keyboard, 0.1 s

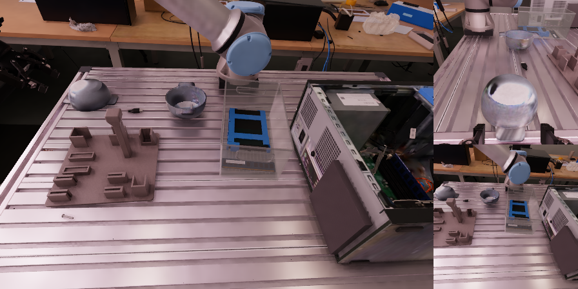R -474 403 612, 79 62 1, 2 0 -100, 72. Camera 466, 4 73 68, 100 -5 0

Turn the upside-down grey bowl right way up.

> r1 x1
